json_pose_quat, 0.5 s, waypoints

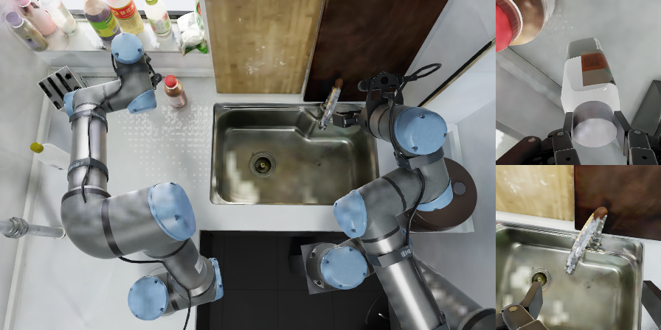R 376 -332 422, 49 0 -87, 1 -100 0, 88. L 697 278 185, 28 22 -94, -61 79 0, 40. Camera 66 -12 1256, 25 -4 -97, -15 -99 0
{"right": {"position": [0.376, -0.332, 0.422], "rotation": [0.001, -0.967, -0.006, -0.254], "gripper": 0.088}, "left": {"position": [0.697, 0.278, 0.185], "rotation": [0.170, -0.318, 0.931, 0.058], "gripper": 0.040}}

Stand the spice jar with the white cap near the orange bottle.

{"left": {"position": [0.698, 0.278, 0.173], "rotation": [0.167, -0.318, 0.931, 0.059], "gripper": 0.063}}
